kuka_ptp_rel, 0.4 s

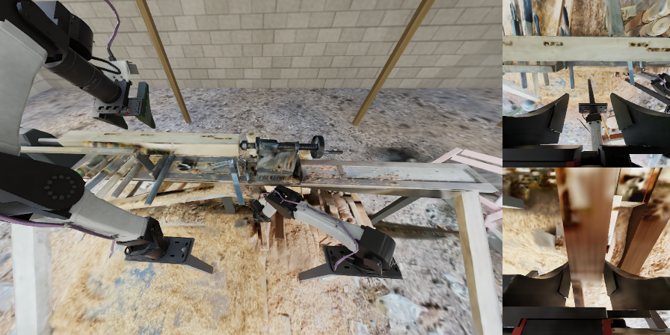R joints 50 200 119 12 16 43, 293 -25 -433, 43 7 -90, 7 -100 -4, 59. L joints 12 85 111 -86 6 9, 279 378 323, 50 0 -86, 2 -100 2, 87. Camera -91 1 564, 65 5 -76, 6 -100 -2

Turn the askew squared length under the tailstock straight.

R: PTP_REL {A1 0.07, A2 2.28, A3 3.43, A4 -1.31, A5 0.04, A6 0.04}
R: GRIP(17.5)
